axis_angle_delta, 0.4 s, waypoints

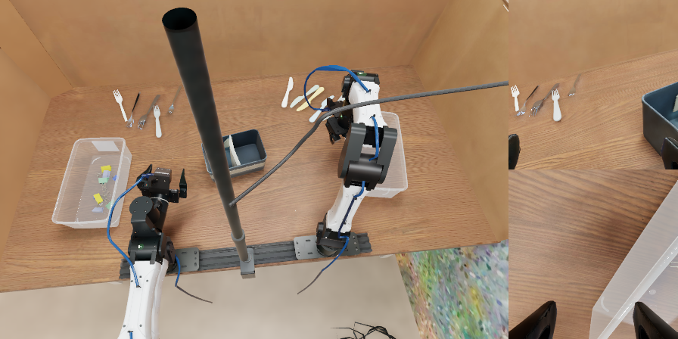R 320 -340 147, -5 0 -100, 24 -97 -1, 52. L 242 219 182, 98 -14 -12, -17 -97 -19, 93. Camera -188 -23 965, 46 -2 -89, -9 -100 -2

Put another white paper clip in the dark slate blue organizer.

right position: 0.2 -7.4 0.7; rotation: -0.06 -0.17 0.98 3.2; gripper: 5.3
left rotation: 0.25 -0.96 -0.11 0.1
